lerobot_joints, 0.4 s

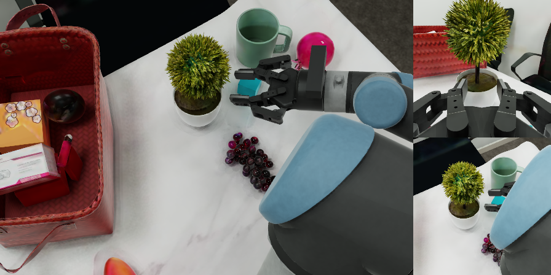R joints -247 -62 107 -84 -23 -144, 516 -281 123, 73 65 -24, 66 -75 0, 44. Camera 174 64 1003, 31 -24 -92, -61 -79 0
{"j1.pos": -246.6, "j2.pos": -61.5, "j3.pos": 107.3, "j4.pos": -84.0, "j5.pos": -22.7, "j6.pos": -144.1, "grip.pos": 51}

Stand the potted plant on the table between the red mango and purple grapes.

{"j1.pos": -243.4, "j2.pos": -60.8, "j3.pos": 108.9, "j4.pos": -87.0, "j5.pos": -20.0, "j6.pos": -142.6, "grip.pos": 50}
